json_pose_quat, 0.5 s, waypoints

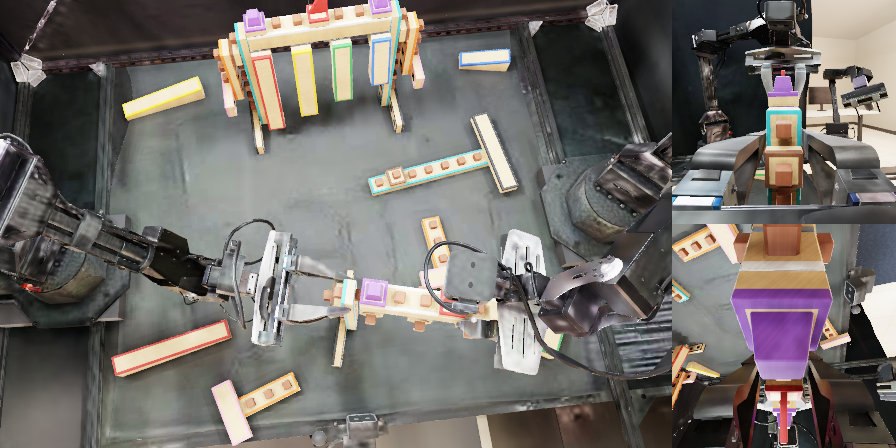R -180 -137 259, 12 45 -89, -97 26 0, 31. L -142 10 238, -25 -93 28, -97 25 -2, 31. Camera -273 25 910, 32 -2 -95, -11 -99 -1
{"right": {"position": [-0.180, -0.137, 0.259], "rotation": [0.189, -0.591, 0.770, 0.146], "gripper": 0.031}, "left": {"position": [-0.142, 0.010, 0.238], "rotation": [0.631, 0.361, -0.477, 0.493], "gripper": 0.031}}

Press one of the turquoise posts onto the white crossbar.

{"right": {"position": [-0.178, -0.135, 0.260], "rotation": [0.188, -0.590, 0.771, 0.146], "gripper": 0.000}, "left": {"position": [-0.143, 0.004, 0.238], "rotation": [0.631, 0.362, -0.478, 0.493], "gripper": 0.000}}
